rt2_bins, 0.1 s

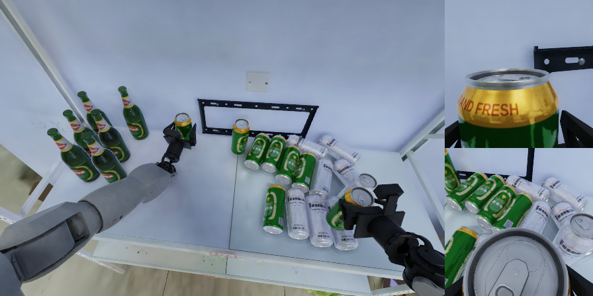R 442 -243 225, 85 18 -50, 21 -98 1, 67. L 752 308 118, 95 -15 27, -15 -99 -3, 80. Base. Head 8 52. Camera 149 68 767, 61 9 -79, 15 -99 0

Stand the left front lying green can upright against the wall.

0 128 128 128 128 128 128 182 126 128 131 127 128 130 25 128 128 128 128 128
